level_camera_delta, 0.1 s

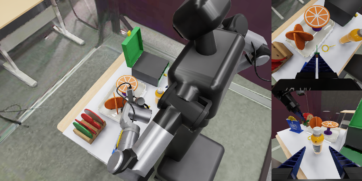R 203 1072 690, -96 26 -14, -14 0 99, 84. L -19 1042 561, -8 82 56, 98 -2 18, 9. Camera 1182, 0 84 55, 100 0 0

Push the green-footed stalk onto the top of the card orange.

R500500500500500500501 L466463528501500502491
